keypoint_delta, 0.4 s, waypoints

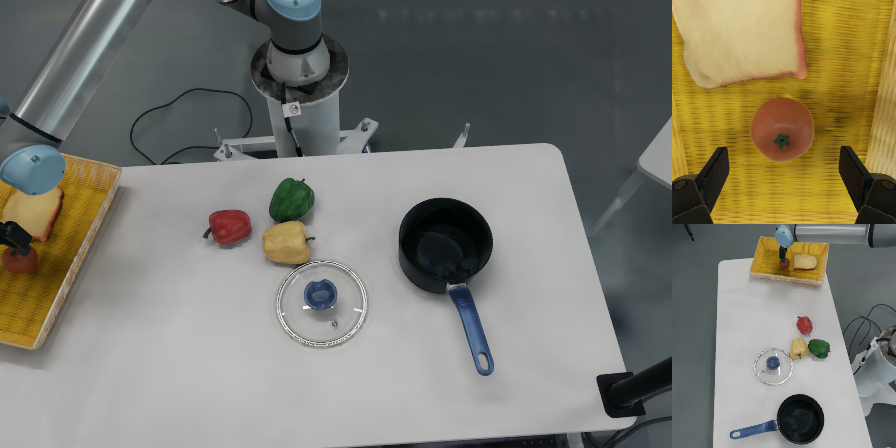R -625 910 445, 0 100 0, 98 0 -21, 82. Camera 994, -2 88 47, 100 2 0

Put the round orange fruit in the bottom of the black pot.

R499550502496501501505501499
